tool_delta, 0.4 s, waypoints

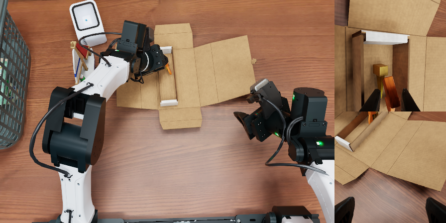R 206 748 267, -44 67 59, 80 0 60, 69. L -17 851 454, 51 77 39, 82 -57 8, 19. Camera 901, 0 95 32, 100 0 0

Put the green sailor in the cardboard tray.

R500500500500500500499 L510521465502502500501
